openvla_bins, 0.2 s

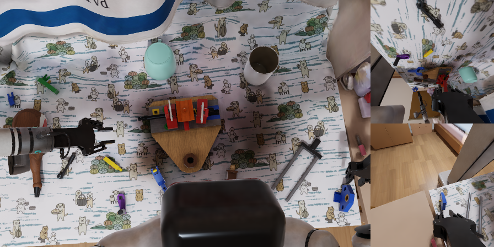R 446 147 881, -8 55 83, -97 -22 5, 27. L -192 31 826, 78 -3 62, -17 -97 15, 26. Camera 964, 0 -20 -98

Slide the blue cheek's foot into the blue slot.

128 131 133 128 128 128 105 128 128 128 128 128 128 104
